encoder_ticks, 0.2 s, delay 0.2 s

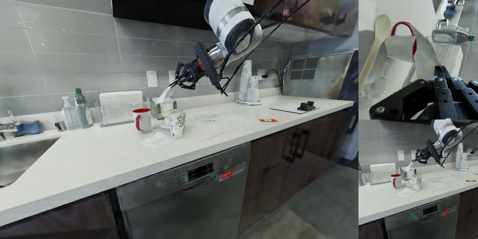R joints -25 5 29 -122 85 139 -25, 659 163 228, 50 72 -48, 30 37 88, 2. Camera 131 353 252, 88 -36 -31, -39 -92 -4
1766,2105,2381,659,3016,3629,1766,2

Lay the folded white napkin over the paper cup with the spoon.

1697,2085,2331,523,3236,3381,1475,0
